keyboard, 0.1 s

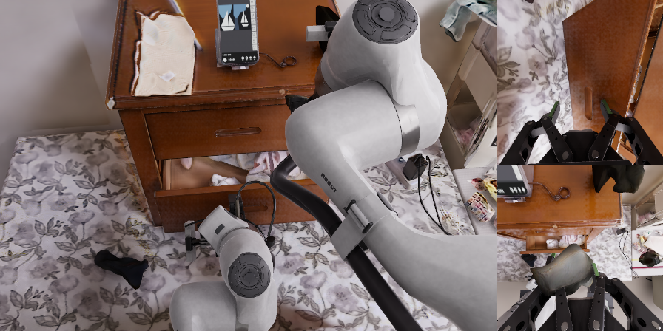R 132 607 549, -3 92 40, 99 -1 10, 53. L -30 933 529, -9 72 69, -7 -70 72, 90. Camera 1123, 0 80 60, 100 0 0

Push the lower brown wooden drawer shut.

R> x40 L> a1 f1 w11 i1
